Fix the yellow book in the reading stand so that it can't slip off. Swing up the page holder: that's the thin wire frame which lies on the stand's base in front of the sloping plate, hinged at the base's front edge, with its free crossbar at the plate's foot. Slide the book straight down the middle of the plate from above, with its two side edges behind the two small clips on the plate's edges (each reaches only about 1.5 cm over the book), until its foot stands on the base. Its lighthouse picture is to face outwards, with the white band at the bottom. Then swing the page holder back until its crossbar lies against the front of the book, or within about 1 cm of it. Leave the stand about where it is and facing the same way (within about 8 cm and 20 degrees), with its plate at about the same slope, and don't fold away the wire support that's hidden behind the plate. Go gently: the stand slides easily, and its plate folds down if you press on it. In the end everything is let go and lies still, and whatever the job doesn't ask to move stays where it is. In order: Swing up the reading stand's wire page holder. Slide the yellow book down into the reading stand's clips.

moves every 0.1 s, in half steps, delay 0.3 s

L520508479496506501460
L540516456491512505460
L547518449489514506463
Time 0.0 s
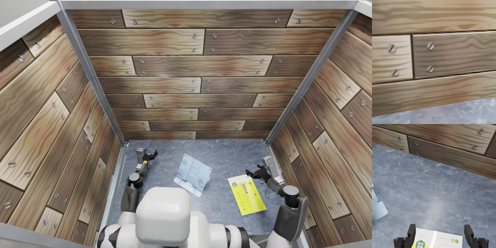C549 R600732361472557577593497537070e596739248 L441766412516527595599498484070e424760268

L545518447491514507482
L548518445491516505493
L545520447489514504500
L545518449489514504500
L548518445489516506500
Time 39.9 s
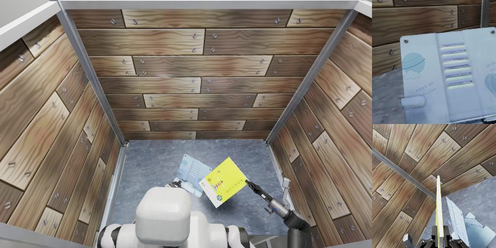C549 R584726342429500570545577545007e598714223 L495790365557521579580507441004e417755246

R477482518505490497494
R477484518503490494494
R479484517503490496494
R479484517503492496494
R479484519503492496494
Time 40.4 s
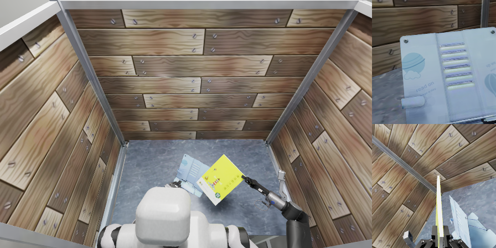C549 R579723346424503565545574550007e603713228 L495790365557521579580507441004e417755246

R476482520503490496494
R476482520503490496494
R478484521503492494494
R478486521503492496494
R479484519503492496494
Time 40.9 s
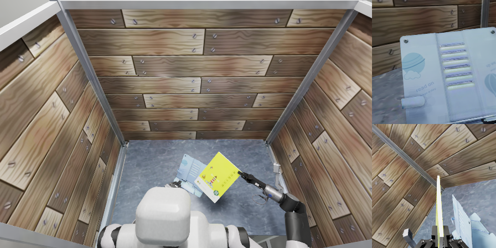C549 R574720351420506559545571554007e607712234 L495790365557521579580507441004e417755246

R481484519503492496494
R481484519505492497494
R479486519503492496494
R478484521503492496494
R478484521503490496494
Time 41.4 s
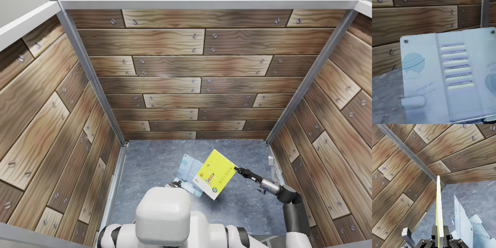C549 R570718356417509555545568558007e611709241 L495790365557521579580507441004e417755246

R480484521503490496494
R481484519503492496494
R479484519503492494494
R481486519503492496494
R480488521503492496494
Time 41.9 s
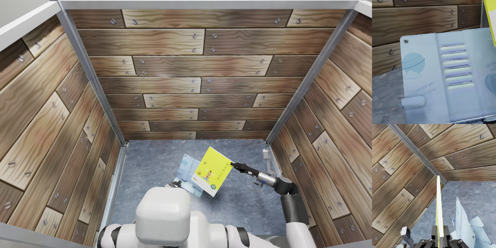C549 R565715361414512549544565562007e615706249 L495790365557521579580507441004e417755246

R480492521503494496494
R480492523503494496494
R480494523502494498494
R480494523502494498494
R480494523501494496494
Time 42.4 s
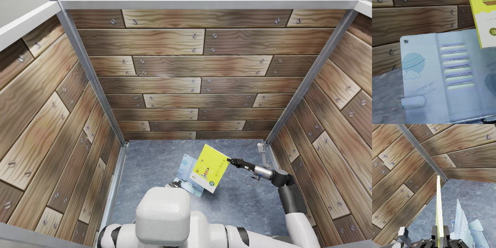C549 R560714367412515545544562565007e617701257 L495790365557521579580507441004e417755246

R480494523501492496494
R485494516502494498494
R485500516
R485506520500498500494
R484510522
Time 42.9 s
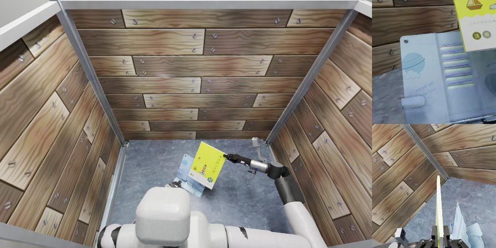C549 R556713372410518541543559568007e619694265 L495790365557521579580507441004e417755246

R484510524500496498494
R484510522
R487508518
R489510516
R489512520
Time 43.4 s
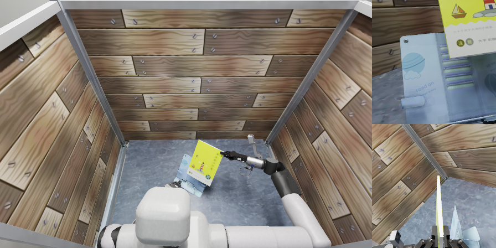C549 R553715378410518540543558570007e619689273 L495790365557521579580507441004e417755246

R487514520
R487516518
R489514516
R491512515
R492508513
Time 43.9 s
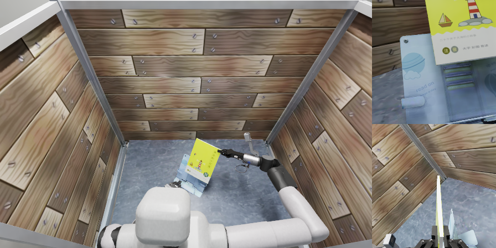C549 R550718383410518540542558570007e618685279 L495790365557521579580507441004e417755246

R492508511
R492506509
R492506509
R494504509
R495504507
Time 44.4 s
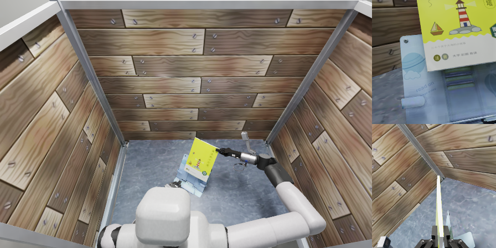C549 R548721386410519540543558569007e617683284 L495790365557521579580507441004e417755246

R495504507
R495502507
R495502505
R495502505
R495502505
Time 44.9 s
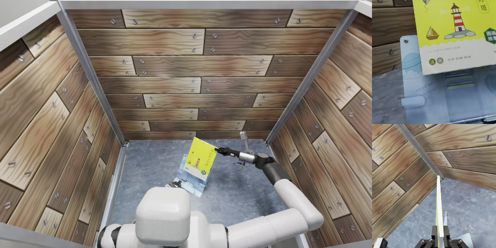C549 R547723388410519539543558569007e616682287 L495790365557521579580507441004e417755246

R495502505
R495500507
R495500507
R495500505
R495500505
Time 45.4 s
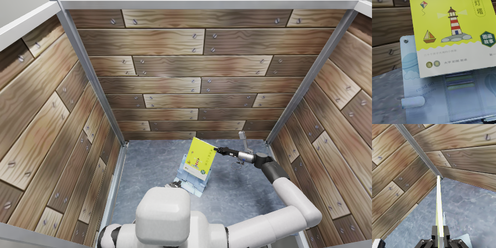C549 R547724390410519539543558569007e615681290 L495790365557521579580507441004e417755246

R495498507
R495498505
R496496501
R498494500
R498494500
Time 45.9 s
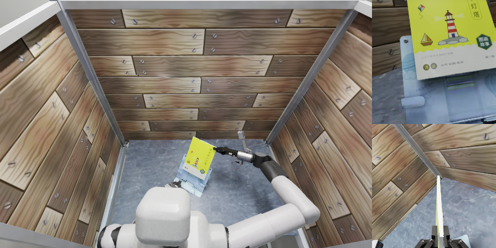C549 R546726392410519539543558569007e615681292 L495790365557521579580507441004e417755246

R498494500
R498494500
R498494500
R500496500
hold
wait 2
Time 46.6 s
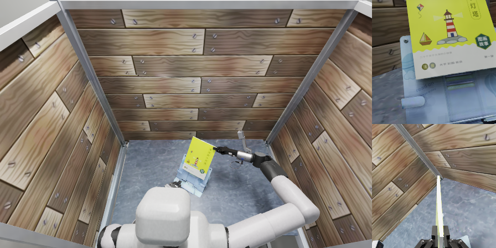C549 R546725391410518539542558569007e614681293 L495790365557521579580507441004e417755246

R501510504
R505522509
R507532509500498502494
R503526507
R498528498
R492526489
R491528482
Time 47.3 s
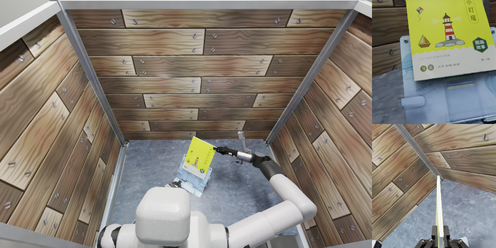C549 R546729393409517539541559570007e613682295 L495790365557521579580507441004e417755246

R494520487
R496520487
R494524485
R491532482
R491530482
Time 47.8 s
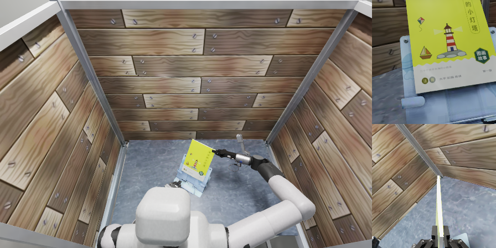C549 R545733391409516539541558570007e613683295 L495790365557521579580507441004e417755246

R493528483
R496520489
R496518489
R494520489
R494522487e497492504
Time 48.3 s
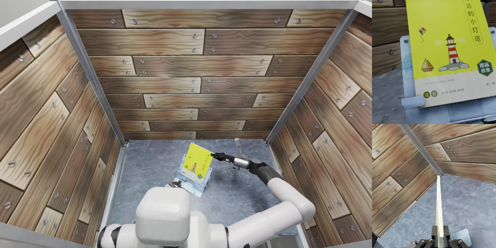C549 R543738388409517539541559570007e614684295 L495790365557521579580507441004e417755246

R496520487e497490506
R494516489
R493512491
R493512491
R495514491
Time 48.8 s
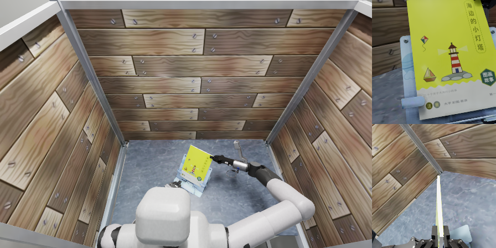C549 R542742385409517539541558570007e613684295 L495790365557521579580507441004e417755246

R497514491
R497514491
R497512493
R497512493
R497512493
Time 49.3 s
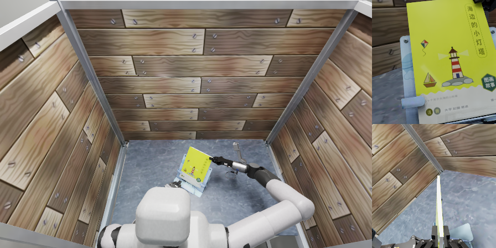C549 R541743384409517539541558570007e613684296 L495790365557521579580507441004e417755246

R497512491
R497512491
R497514493e497492506
R497514493e497492508
R495510493
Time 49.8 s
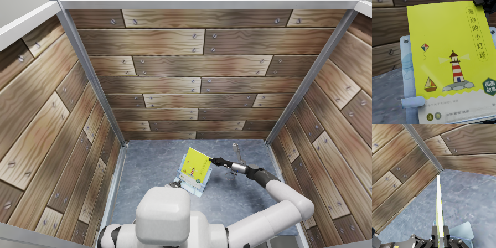C549 R540745383409517539541558570007e613684296 L495790365557521579580507441004e417755246

R495508493
R497506495
R499506496
R499506496
R499506496
